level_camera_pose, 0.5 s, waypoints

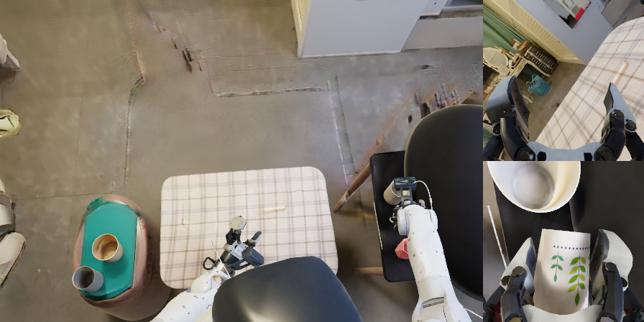R 585 1344 419, 31 84 45, 95 -32 -6, 64. L 23 1232 328, 53 -8 84, 60 73 -31, 94. Camera 1375, -1 91 41, 100 1 0
R646836355531584545595468494064 L506808332553492584560573469094

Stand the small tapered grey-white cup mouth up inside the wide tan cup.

R647834355532583546594467494062
